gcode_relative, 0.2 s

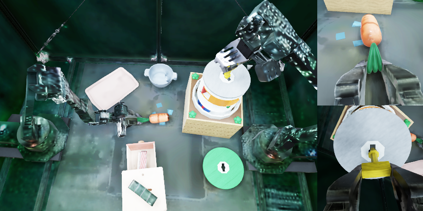R 154 -231 373, -1 -2 -100, -55 83 -1, 42. L 102 71 12, 13 -92 -37, -99 -14 0, 20. Camera -232 -27 927, 41 2 -91, 5 -100 1

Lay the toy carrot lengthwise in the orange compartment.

T1 G91 G1 X0.0 Y0.0 Z0.0 A0.0 B0.0 C0.0 S0.0
T2 G91 G1 X-0.1 Y-0.3 Z10.9 A0.0 B0.0 C0.0 S0.0
